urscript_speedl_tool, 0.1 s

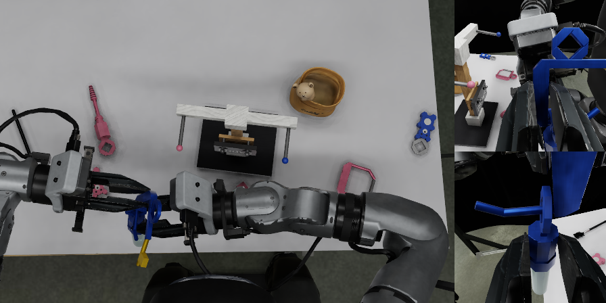R -118 817 59, -98 16 -8, -3 28 96, 22. L -110 758 82, 98 15 -11, -9 -13 -99, 13. Camera 1028, 0 98 18, 100 0 0

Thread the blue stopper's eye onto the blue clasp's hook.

speedl(in_tool([0.005, 0.001, 0.000, 0.00, 0.00, 0.00]), a=5) # right
rq_move(150) # right
speedl(in_tool([0.000, 0.000, 0.000, 0.00, 0.00, 0.00]), a=5) # left
rq_move(255) # left
